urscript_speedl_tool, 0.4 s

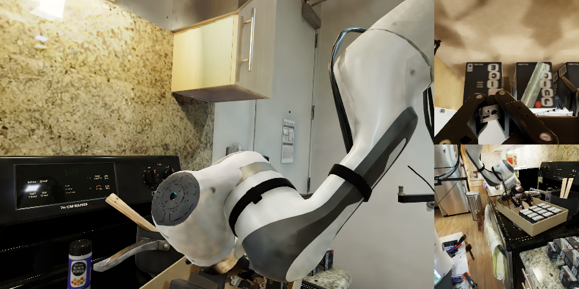R 62 277 564, 32 62 72, -91 0 41, 57. Camera 325, 0 0 100, 100 -5 0

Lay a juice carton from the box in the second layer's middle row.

speedl(in_tool([-0.002, 0.001, 0.000, 0.00, 0.00, 0.00]), a=5)
rq_move(91)
